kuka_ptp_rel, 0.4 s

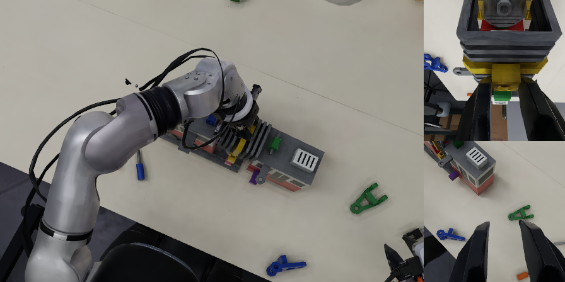R joints -105 -126 81 -8 62 40 70, 231 -281 259, 53 49 -70, 68 -73 1, 26. L joints -125 29 -122 32 96 -25 60, 332 -15 167, -1 -38 -92, 100 -2 -1, 22. Camera 105 -42 946, 23 10 -97, 40 -92 0

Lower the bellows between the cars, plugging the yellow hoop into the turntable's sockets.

R: GRIP(27.2)
L: PTP_REL {A1 0.46, A2 0.02, A3 -1.38, A4 -1.07, A5 -1.09, A6 1.35, A7 -1.58}
L: GRIP(0.0)
